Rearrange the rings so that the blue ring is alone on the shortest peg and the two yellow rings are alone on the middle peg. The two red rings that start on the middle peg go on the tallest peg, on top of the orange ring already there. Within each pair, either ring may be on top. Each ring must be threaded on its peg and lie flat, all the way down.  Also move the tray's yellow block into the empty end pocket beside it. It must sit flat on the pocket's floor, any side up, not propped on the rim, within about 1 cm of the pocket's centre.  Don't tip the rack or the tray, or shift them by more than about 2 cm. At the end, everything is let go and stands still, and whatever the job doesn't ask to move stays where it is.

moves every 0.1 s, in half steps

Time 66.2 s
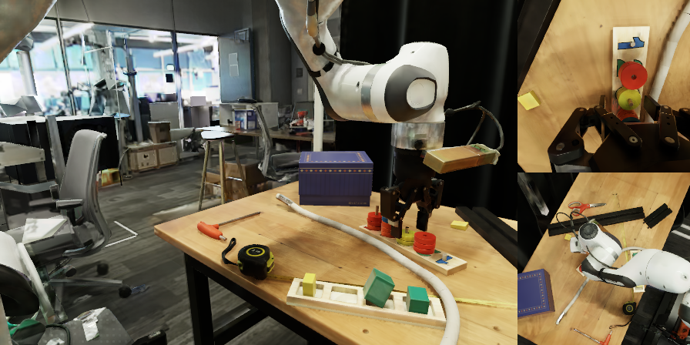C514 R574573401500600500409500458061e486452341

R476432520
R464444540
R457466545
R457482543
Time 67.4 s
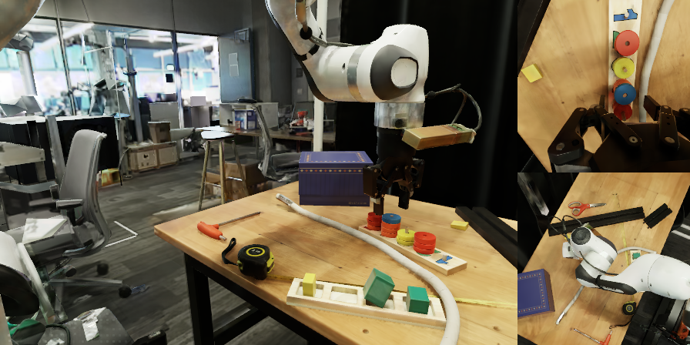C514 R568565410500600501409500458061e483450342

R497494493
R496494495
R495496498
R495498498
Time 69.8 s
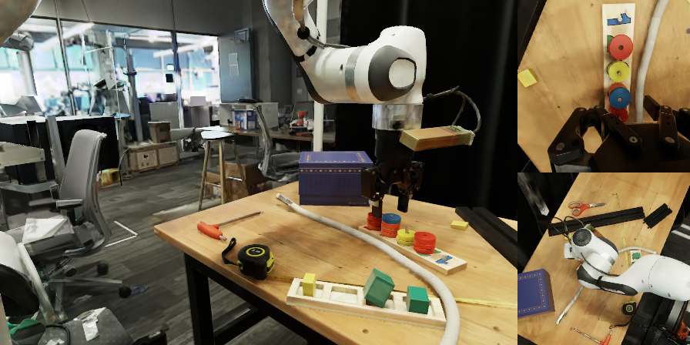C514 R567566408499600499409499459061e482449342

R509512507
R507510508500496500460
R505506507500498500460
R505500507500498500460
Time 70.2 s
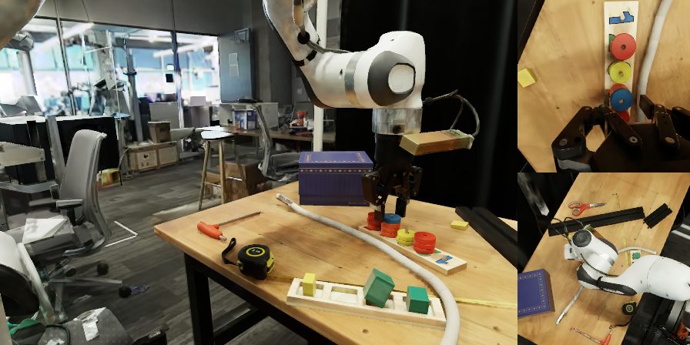C514 R567568409500600499409500458045e483450342

R507498506502500499460
R506496504500500500460
R503498501501500502464
R500500500501500502464
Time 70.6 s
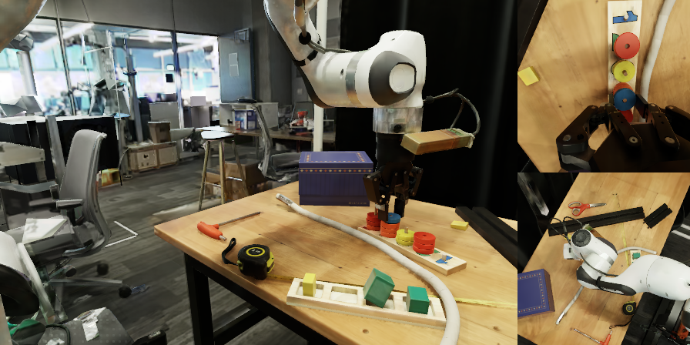C514 R568568409500600500410500457036e483450342

R499500498501500502464
hold
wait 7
R497496499
R498492494
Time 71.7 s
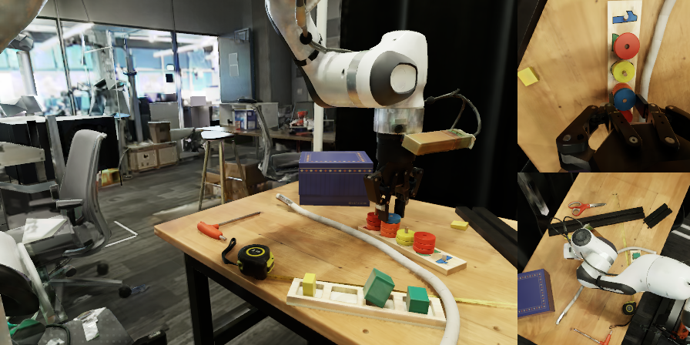C514 R568568409500600500410500457036e483450342

R498486494
R498480494
R498470494
R496460495
R502460482
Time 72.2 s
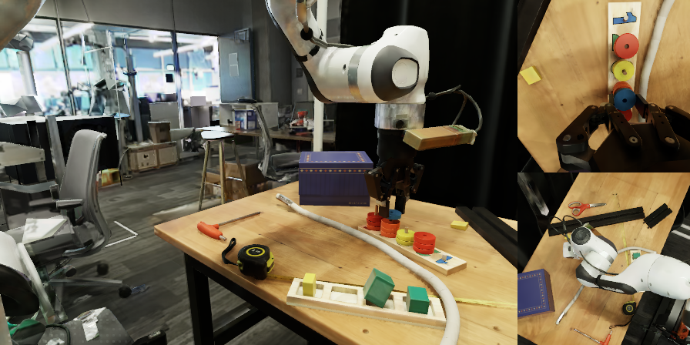C514 R568565409499600500410500457036e483450341

R508462471
R520474443
R529484420
R521492427
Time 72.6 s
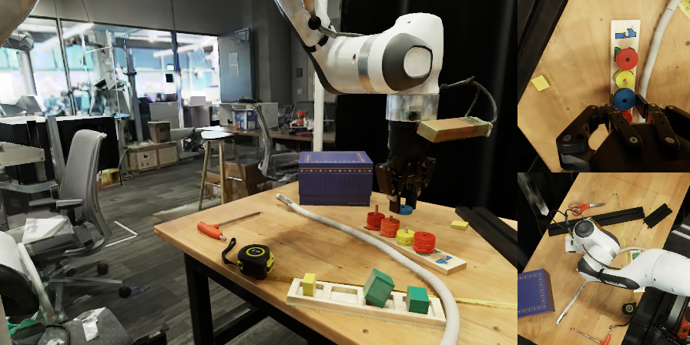C514 R572562404499600501410500457036e484448339

R520496419
R516496421
R512496427
R510494432
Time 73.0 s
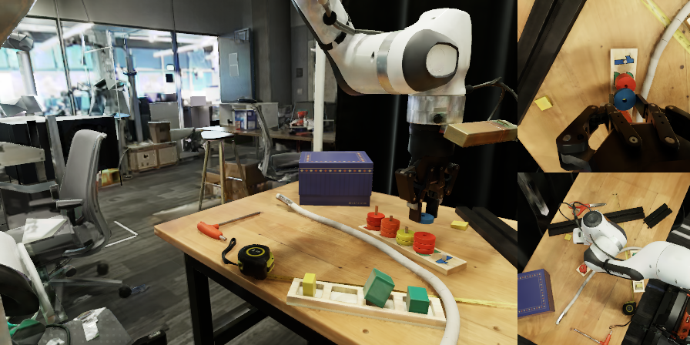C514 R577563395498600500410499457036e486447336

R507494441
R506494450
R503494458
R501494465
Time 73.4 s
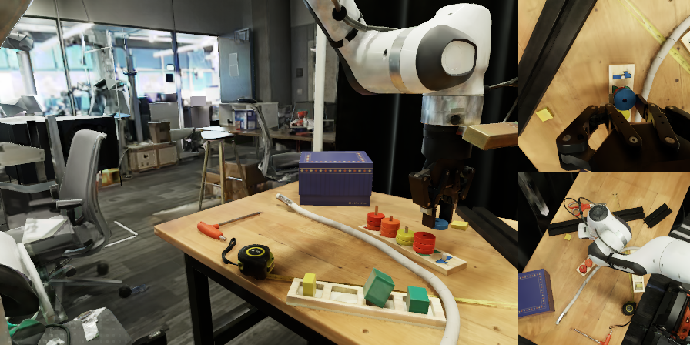C514 R580563387498600499410498457036e487446333

R499494470
R500494472
R500494472
R500496472
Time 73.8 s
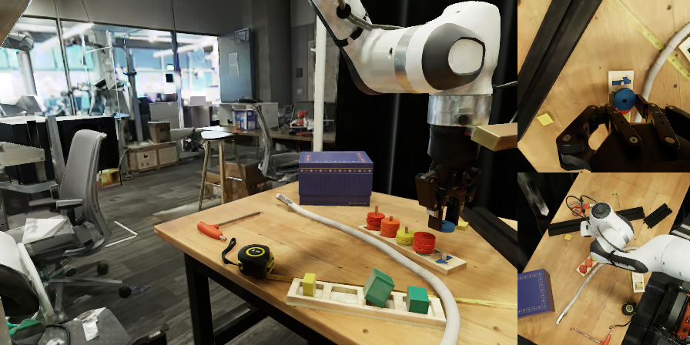C514 R581563384498600499410498457036e487446333

R498496473
R496496480
R494494485
R491494488
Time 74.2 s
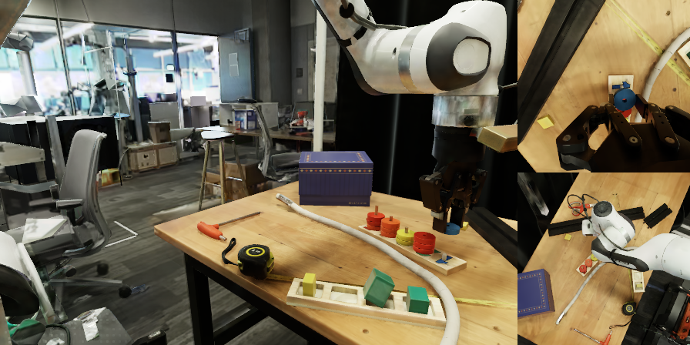C514 R582563383498600499410498457036e488445332

R492494490
R492494490
R490496491
R491496493
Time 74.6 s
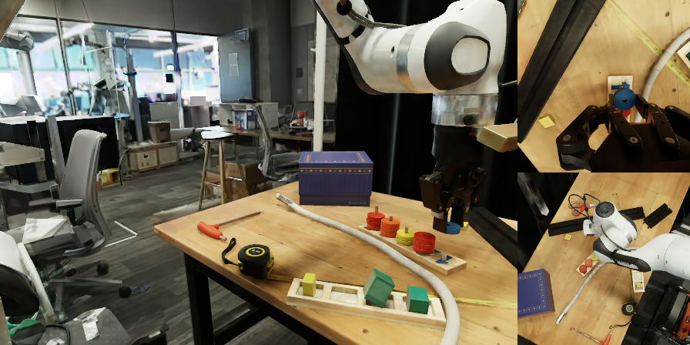C514 R581562382499600500410499457036e487444331

R491498495
R496500500
hold
R501502504
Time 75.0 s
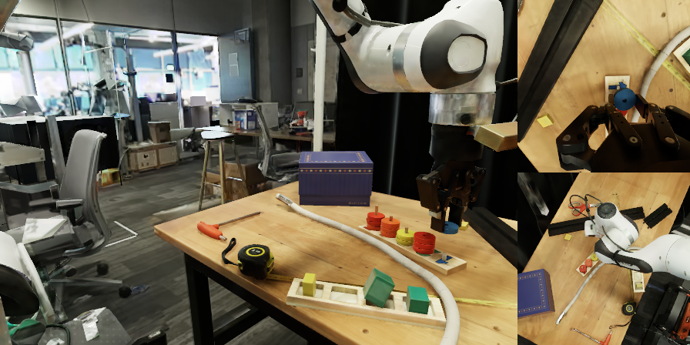C514 R580562381499600500410500457036e486443331

R503502501
R504502500
R504502500
R504502500
R504502500
R503502503
R503502503
R504504500
R504504500
R504512500
R504518500
R504522500
